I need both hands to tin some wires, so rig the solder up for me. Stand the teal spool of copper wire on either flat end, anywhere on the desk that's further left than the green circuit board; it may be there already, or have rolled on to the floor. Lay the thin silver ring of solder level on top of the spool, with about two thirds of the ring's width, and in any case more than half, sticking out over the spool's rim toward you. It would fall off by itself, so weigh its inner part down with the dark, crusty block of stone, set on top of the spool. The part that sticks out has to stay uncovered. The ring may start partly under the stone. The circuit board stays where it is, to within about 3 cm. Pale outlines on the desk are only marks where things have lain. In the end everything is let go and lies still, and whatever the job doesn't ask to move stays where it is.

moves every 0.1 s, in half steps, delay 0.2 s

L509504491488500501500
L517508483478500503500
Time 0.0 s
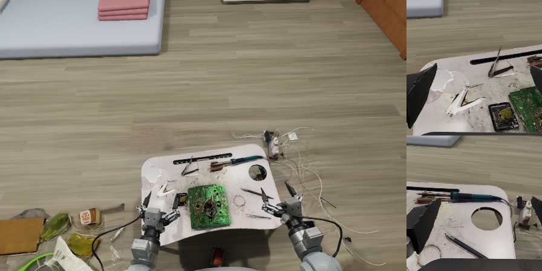C557 R564705330481529594598496521092e604682167 L464707321513527596599496488093e446681158

L528496478472502502500
L530498474468502504500e468512528
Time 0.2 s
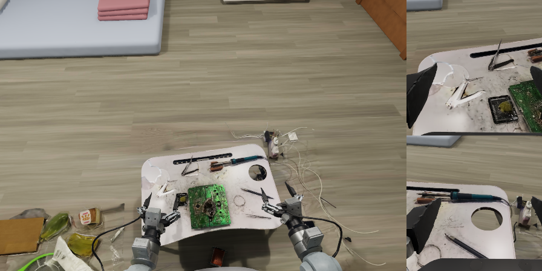C557 R564705330481529594598496521092e604682167 L465710319512533593599497488093e446682158

L532492474468502504500e390500563
L536496472466502506500
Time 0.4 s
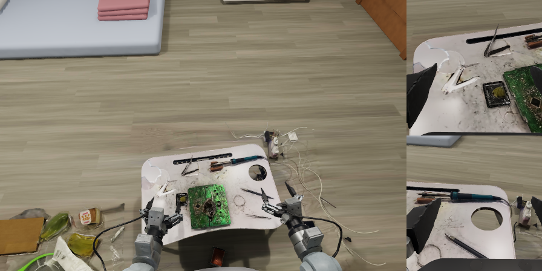C557 R564705330481529594598496521092e604682167 L467712316512545588599496489093e444682160

L538498470465504508500
L541510463459506509500e322446702
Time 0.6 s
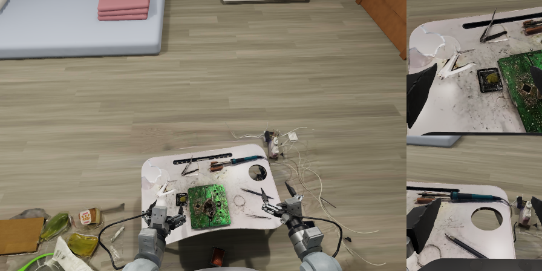C557 R564705330481529594598496521092e604682167 L470712313511556582599495490093e431681168

L541516455457504509500e386464699
L541516453457504511500e444488683
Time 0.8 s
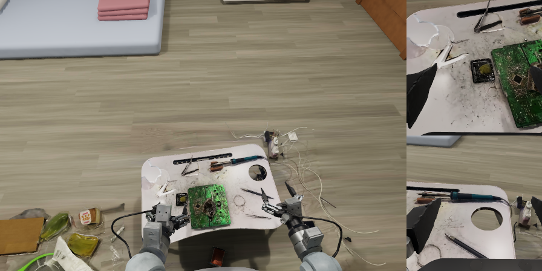C557 R564705330481529594598496521092e604682167 L474713311511565575599494490093e413678183

L547518453459504509500e498520648
L551518461468502506500
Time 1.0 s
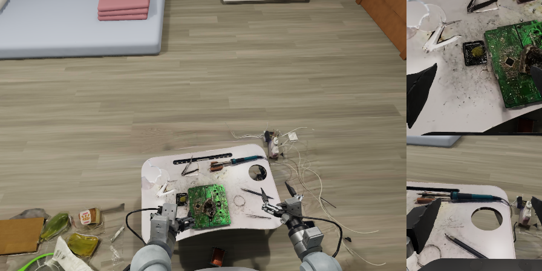C557 R564705330481529594598496521092e604682167 L477715306510576564599495491093e404676201

L540516477480500503500
L526520478485500507500e461394664
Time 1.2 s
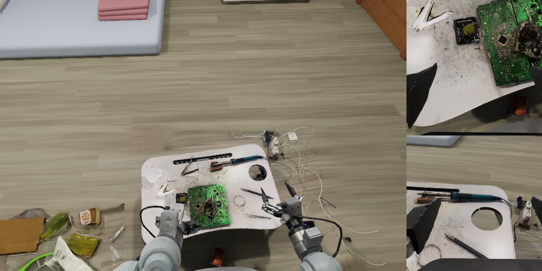C557 R564705330481529594598496521092e604682167 L483717300509585552599496490093e402675217

L536528466482500505500e489398664
L541534463482502507500
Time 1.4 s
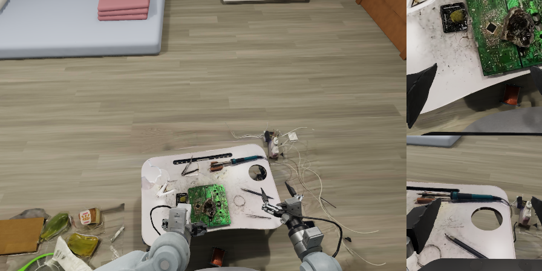C557 R564705330481529594598496521092e604682167 L486718298508588547599495491093e400671229

L527522482490502505500
L530522478490500503500e531466578
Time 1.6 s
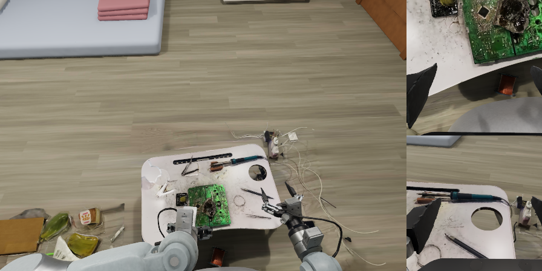C557 R564705330481529594598496521092e604682167 L491722293507592539600496492093e399659248

L540530469486498503500e544470585
L549534463484500503500
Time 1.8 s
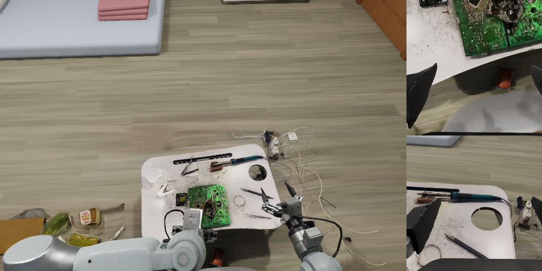C557 R564705330481529594598496521092e604682167 L495725290506593535600497492093e402655258

L532524478490498501500
L530526478490498501500e541490547
